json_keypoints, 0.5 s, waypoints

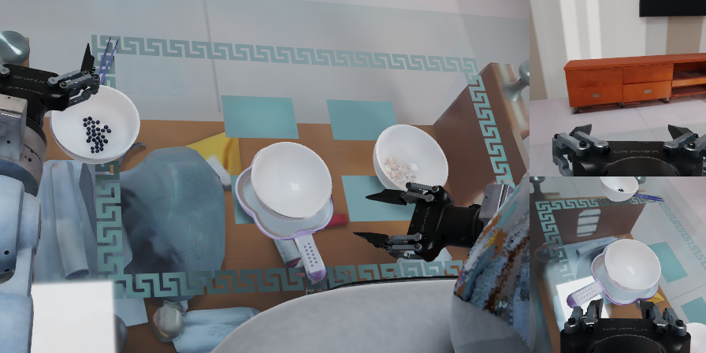R 322 -210 112, 44 45 -78, 88 -41 26, 51. L 544 202 173, 95 -17 -25, -18 -98 -2, 103. Camera -1 193 878, 42 -30 -85, -13 -95 27
{"right": {"points": [269.1, -263.7, 205.4, 290.5, -195.5, 102.7, 352.7, -224.4, 121.0]}, "left": {"points": [429.6, 222.0, 202.5, 532.9, 140.9, 171.5, 555.2, 262.3, 174.2]}}

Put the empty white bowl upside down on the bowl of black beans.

{"right": {"points": [310.1, -202.2, 186.6, 315.7, -151.2, 75.4, 362.1, -151.1, 88.3]}}
